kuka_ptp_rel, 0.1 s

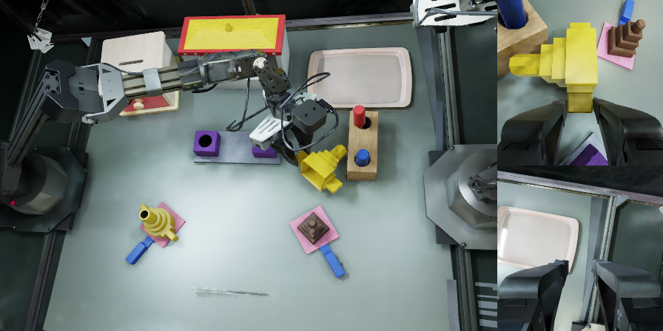R joints -66 -36 36 -7 65 18, 243 -376 222, 42 7 -90, 17 -99 0, 22. L joints 19 51 -38 -39 73 65, 67 -127 53, -53 -31 -79, -72 65 23, 26. Camera -241 -192 854, 33 20 -92, 7 -98 -18

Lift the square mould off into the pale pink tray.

R: PTP_REL {A1 1.77, A2 -4.13, A3 3.36, A4 0.03, A5 -3.89, A6 0.29}
R: GRIP(22.8)
L: PTP_REL {A1 0.00, A2 0.04, A3 -0.82, A4 0.34, A5 1.10, A6 -0.95}
L: GRIP(13.0)
